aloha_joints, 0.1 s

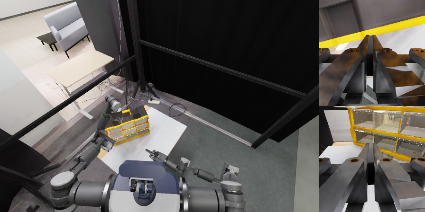R joints -68 67 21 -109 -6 23 36, 386 67 184, 53 81 -26, 84 -55 0, 0. L joints -143 -93 119 -97 -27 138 -56, 547 297 364, 11 2 -99, 21 -98 0, 0. Camera -101 -67 1355, 65 4 -76, 5 -100 0
[-2.503, -1.630, 2.084, -1.685, -0.472, 2.406, -0.974, 0.00, -1.193, 1.163, 0.360, -1.897, -0.109, 0.408, 0.631, 0.00]

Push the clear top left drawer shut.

[-2.544, -1.604, 2.149, -1.586, -0.487, 2.275, -0.879, 0.00, -1.176, 1.242, 0.353, -1.871, -0.110, 0.462, 0.612, 0.00]
